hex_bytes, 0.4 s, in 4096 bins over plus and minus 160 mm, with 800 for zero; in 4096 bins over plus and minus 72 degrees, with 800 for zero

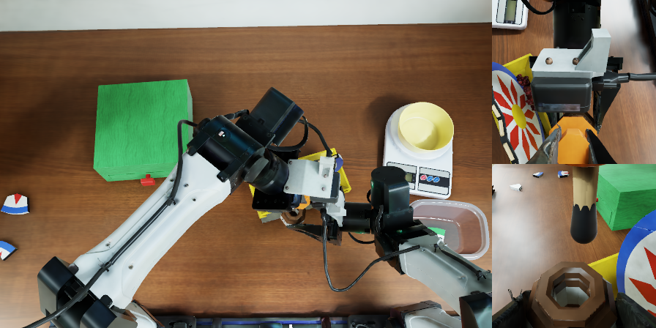R 86 789 193, -94 31 15, 16 1 99, 47. L 84 670 196, 55 83 -8, -16 1 -99, 18. Camera 906, -1 94 35, 100 1 0

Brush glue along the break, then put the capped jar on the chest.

8008008008008008009DD7FA7F1802800800800F40
